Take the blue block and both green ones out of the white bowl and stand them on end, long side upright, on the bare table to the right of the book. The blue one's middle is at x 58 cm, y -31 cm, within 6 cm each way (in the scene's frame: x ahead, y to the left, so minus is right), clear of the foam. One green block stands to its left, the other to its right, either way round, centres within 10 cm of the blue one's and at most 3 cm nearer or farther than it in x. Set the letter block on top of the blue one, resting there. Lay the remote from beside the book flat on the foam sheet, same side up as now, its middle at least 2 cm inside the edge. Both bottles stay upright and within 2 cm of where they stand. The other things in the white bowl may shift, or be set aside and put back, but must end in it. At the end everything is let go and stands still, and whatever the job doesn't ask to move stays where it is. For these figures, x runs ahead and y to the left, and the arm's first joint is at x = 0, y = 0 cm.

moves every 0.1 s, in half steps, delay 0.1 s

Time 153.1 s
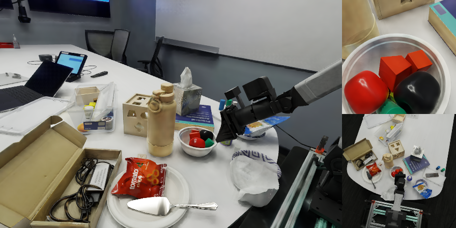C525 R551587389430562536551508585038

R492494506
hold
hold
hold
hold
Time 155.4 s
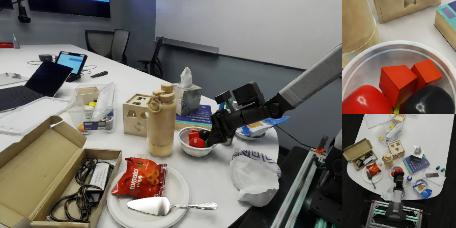C525 R545593390430561536551508585038

hold
R500502500501500502479
R500502500501500502479
R502502499500500500489
R502502499500500500491
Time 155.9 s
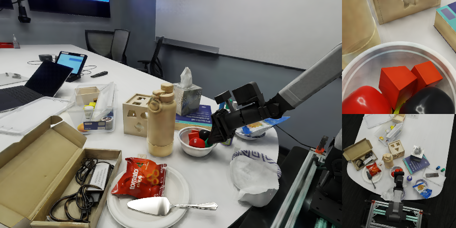C525 R545593391430561537551508585027

R503502498500500500491
R503502498500500500491
R511490502
R521478505
R526456506
R529438507
R520418501
R510404500
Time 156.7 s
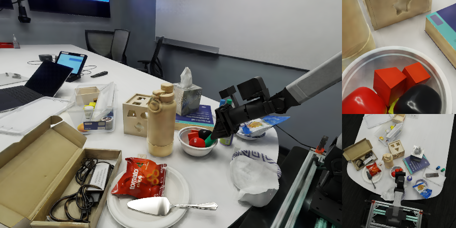C525 R548585392430560539554508584027

R505428497499494496490
R509464492497496495490
R516504484493496490490
R519518482490496490490
R514512485494496492490
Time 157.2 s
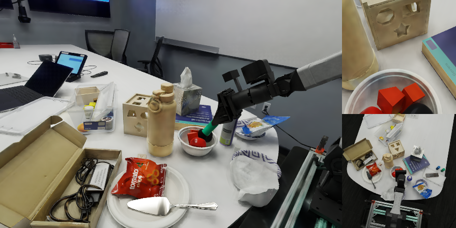C525 R547575393429558540553507584027

R512508489495496493490
R509504492497496495490
R504498495
R500494500
R497490502
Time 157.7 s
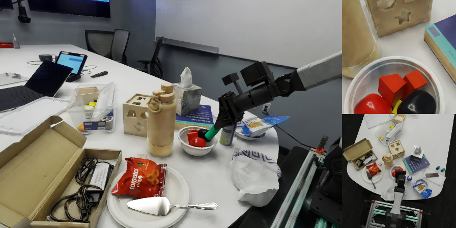C525 R549578392431562537552508585027

R496488505
R496488505
R496490505
R495494503
hold
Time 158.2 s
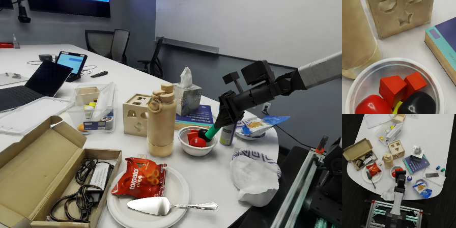C525 R549576392430562537552508585027

hold
hold
R501456519501502497490
R503414537501504494490
R505380557503506491490
R513378564501506487490
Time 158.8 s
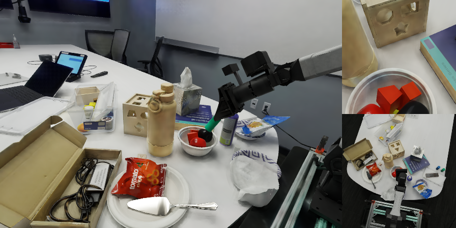C525 R547562399430559541553505584027

R525434558492506478490
R534496557484506470490
R538536554478506464490
R532548532480502470490
R529540538485502474490
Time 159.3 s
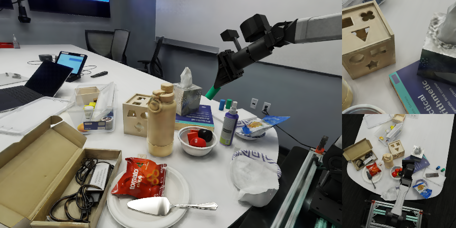C525 R549547414436563545558500582027

R527534549490502478490
R524532573491504477490
R521534558492504481490
R521540556494504480490
R524544556492504478490
